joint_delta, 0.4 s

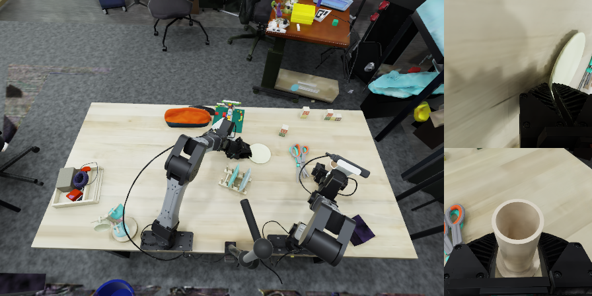R joints -32 70 14 30 0 0, 301 -432 94, 77 -47 -43, -52 -85 0, 52. L joints -27 127 82 -14 36 -47, 407 -83 17, 10 -72 -69, 13 -68 73, 6. Camera -176 46 1004, 53 0 -85, 3 -100 2

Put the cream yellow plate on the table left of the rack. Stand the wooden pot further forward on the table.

R497471506466496500459 L505491491495486502494
